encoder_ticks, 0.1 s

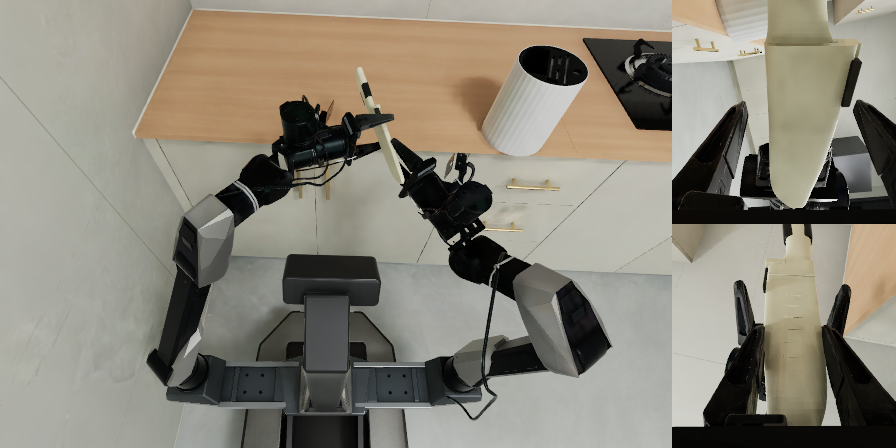R joints 31 82 -49 -46 4 86, 325 -122 337, 79 58 22, 21 8 -97, 44. L joints -41 124 -122 -2 -29 -82, 364 -105 347, 33 -94 0, -15 -5 99, 78. Camera -165 0 836, 54 -2 -84, 0 -100 3
2396,2984,1493,1529,2097,3024,44,1583,3463,660,2024,1720,1116,78

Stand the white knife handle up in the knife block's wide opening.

2396,2984,1493,1529,2097,3024,0,1584,3464,656,2025,1722,1116,76
